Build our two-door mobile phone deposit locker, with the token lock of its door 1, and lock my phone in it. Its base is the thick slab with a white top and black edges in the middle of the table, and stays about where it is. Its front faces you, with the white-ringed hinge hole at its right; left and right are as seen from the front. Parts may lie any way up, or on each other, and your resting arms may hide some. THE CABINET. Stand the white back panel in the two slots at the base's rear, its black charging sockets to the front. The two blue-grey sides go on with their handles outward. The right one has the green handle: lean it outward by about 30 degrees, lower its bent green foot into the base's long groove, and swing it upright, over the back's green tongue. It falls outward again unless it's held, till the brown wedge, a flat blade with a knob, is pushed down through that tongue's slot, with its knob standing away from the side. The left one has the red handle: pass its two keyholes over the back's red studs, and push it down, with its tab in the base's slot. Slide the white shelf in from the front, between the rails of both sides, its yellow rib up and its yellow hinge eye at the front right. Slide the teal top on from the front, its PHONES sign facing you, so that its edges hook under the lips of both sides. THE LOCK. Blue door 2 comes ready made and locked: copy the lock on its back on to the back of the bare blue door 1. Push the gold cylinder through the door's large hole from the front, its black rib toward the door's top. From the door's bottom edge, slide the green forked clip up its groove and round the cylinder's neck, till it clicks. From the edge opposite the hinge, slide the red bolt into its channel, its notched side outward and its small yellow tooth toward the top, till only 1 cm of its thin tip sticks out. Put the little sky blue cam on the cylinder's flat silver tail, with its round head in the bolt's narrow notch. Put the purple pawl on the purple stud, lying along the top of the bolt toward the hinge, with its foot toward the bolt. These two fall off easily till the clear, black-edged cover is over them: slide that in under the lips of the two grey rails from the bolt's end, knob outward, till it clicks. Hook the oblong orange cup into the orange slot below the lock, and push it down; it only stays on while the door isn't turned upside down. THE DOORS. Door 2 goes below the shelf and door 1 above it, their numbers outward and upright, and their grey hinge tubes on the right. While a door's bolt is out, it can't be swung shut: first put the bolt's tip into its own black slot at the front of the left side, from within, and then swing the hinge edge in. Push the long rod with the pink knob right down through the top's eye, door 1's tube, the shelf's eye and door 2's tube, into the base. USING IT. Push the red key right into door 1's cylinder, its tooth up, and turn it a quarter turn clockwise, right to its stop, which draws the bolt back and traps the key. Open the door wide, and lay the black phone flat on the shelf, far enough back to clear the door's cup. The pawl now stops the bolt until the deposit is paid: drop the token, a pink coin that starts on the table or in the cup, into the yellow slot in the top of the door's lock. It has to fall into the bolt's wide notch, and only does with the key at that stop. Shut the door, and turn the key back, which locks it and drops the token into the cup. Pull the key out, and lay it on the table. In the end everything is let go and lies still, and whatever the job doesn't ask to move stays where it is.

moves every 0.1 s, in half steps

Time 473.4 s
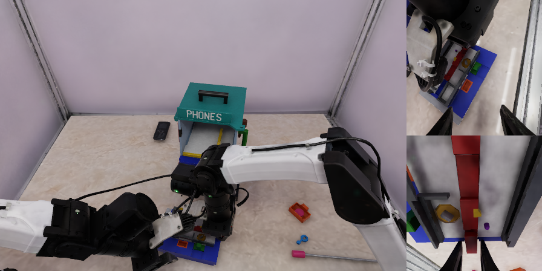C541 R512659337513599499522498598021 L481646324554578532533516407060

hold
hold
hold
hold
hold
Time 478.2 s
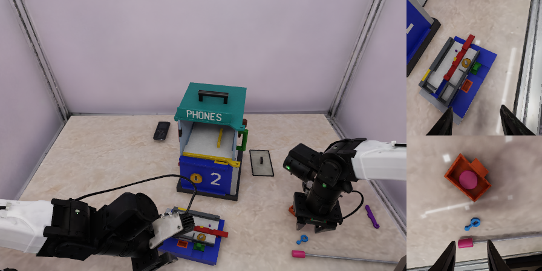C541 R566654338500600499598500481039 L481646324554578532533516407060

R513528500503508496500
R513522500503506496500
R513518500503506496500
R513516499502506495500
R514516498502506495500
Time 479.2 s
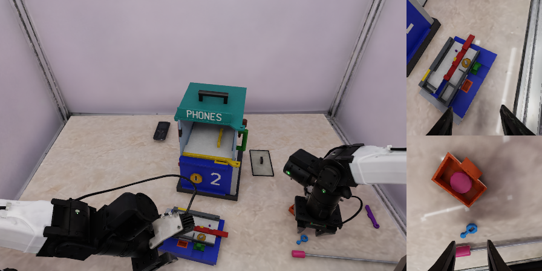C541 R567657338502600500598499478039 L481646324554578532533516407060

hold
hold
hold
R496510497
R496520497
R496522495
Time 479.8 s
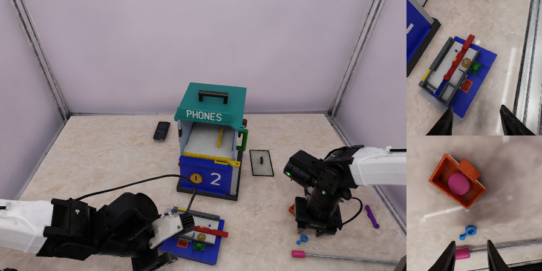C541 R567658338502600501597498478039 L481646324554578532533516407060

R495524498
R494524501
R494524501
R496524500
R494524501
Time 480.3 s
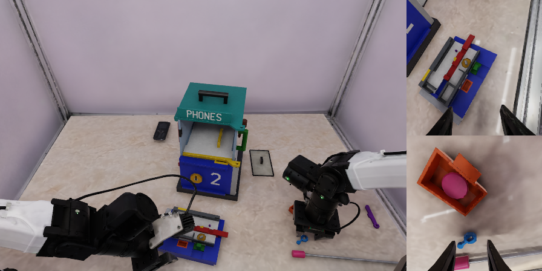C541 R568662337502600501597499477039 L481646324554578532533516407060

R496524500
R496520500
R496512500
R494508501
R496506500
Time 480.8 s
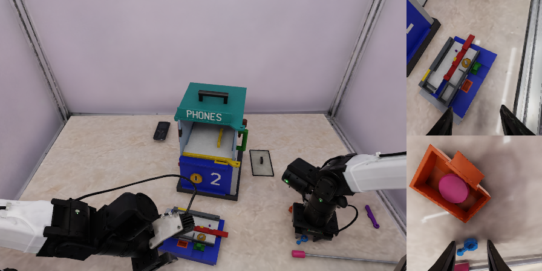C541 R567664338501600501597499477039 L481646324554578532533516407060

R496506497
R498504496
R498504496
R498502496
hold
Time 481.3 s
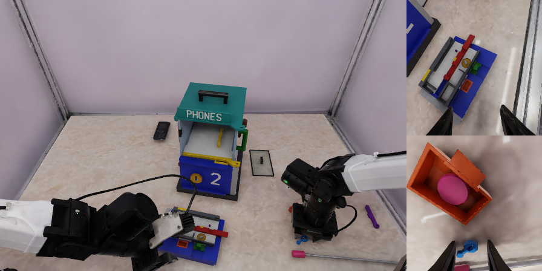C541 R567665338502600501597499477039 L481646324554578532533516407060

hold
hold
hold
R500500500498500501460
R500500500498500501460
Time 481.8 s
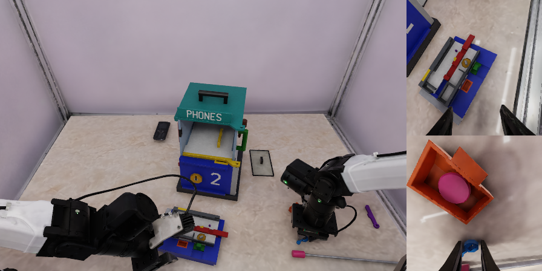C541 R567665337502600501597499478020 L481646324554578532533516407060

R500500500498500501477
R500500500498500501482
R500500500498500501482
R500500500498500501482
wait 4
R500474500 L498496496499492498500
R500448500 L497492493501484497500
R500430491498486501490 L490486487502472495500
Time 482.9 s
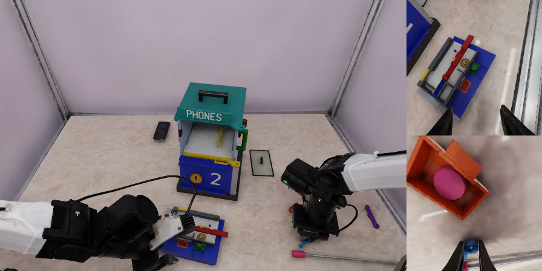C541 R568663336503600498597497478018 L482646322554578533535515407060

R494416487500474504490 L482482486503460492500
R493426477501460506490 L473484490505450487500
R495442467498450505490 L469488495506444484500
R495460460496442506490 L463500497509442481500
R494466463494440507490 L463506502510442478500
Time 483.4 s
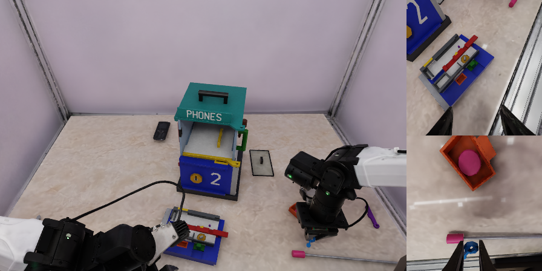C541 R568655332502600496600498500018 L480644316550573545554514417060

R491468467496438511490 L467510505511442473500
R491472467496438511490 L475506507513442465500
R487474468497436512490 L484508508514446458500
R487476468497436512490 L487514506515448456500
R487480468496438515490 L489520505516452453500
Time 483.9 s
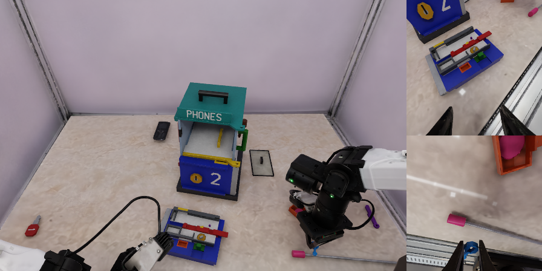C541 R567653327500600492594503534018 L476650313548563561574509433060

R487482468496438515490 L493518503516454449500
R487484468496438515490 L495516504514458445500
R487486467496436515490 L495512504513460443500
R485488467496436515490 L496504506511466448500
R486488469496438515490 L497496508510472456500
